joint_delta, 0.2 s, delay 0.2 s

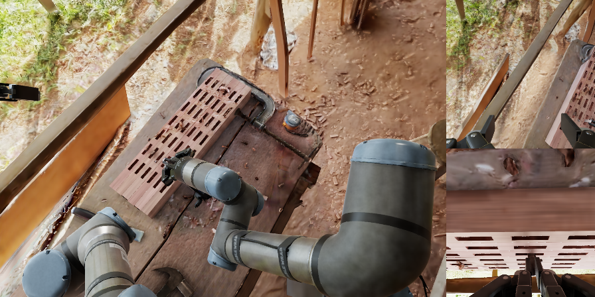R joints -14 -116 -122 12 77 -167, 343 181 100, 38 60 -70, -85 53 0, 10. L joints -44 -54 -111 -86 71 41, 371 467 413, 45 -1 -89, 2 -100 2, 88. Camera 41 0 1004, 37 1 -93, 7 -100 2

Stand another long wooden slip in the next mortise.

R501493497509499500490
